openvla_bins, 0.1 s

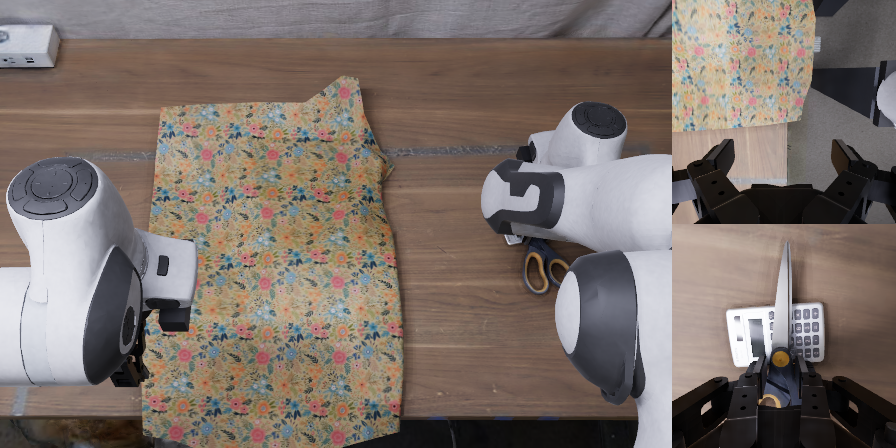R 334 16 1248, 0 46 89, 99 -13 7, 25. L -223 131 875, 0 49 87, 0 87 -49, 85. Camera 1146, 0 -46 -89

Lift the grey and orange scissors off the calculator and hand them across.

127 127 126 128 127 128 1 128 128 128 128 128 128 255
